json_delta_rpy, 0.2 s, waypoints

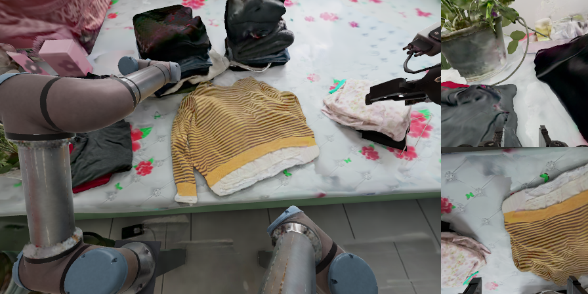R 374 -373 420, 48 1 -88, 1 100 2, 88. L 621 555 54, -45 76 -46, 89 38 -24, 40. Camera 66 4 756, 47 1 -88, 2 -100 -1

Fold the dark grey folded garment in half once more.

{"left": {"position": {"x": 1.0, "y": 0.0, "z": -4.2}, "rotation": {"roll": 0.1, "pitch": 0.1, "yaw": -0.4}, "grip": 0.46}}
